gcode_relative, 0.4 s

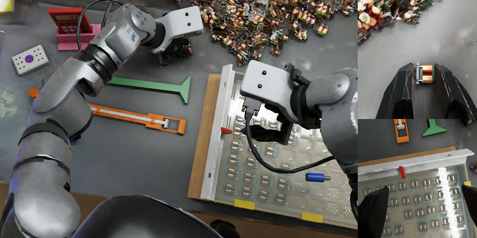R 295 -16 142, -8 49 -87, 99 15 -1, 78. L 388 151 11, 38 -48 -79, -78 -63 1, 21. Camera 100 17 724, 20 11 -97, 47 -88 0

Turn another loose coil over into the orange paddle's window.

T1 G91 G1 X0.0 Y0.0 Z0.0 A0.0 B0.0 C0.0 S75.5
T2 G91 G1 X0.9 Y0.8 Z0.5 A0.0 B-0.3 C0.2 S14.3
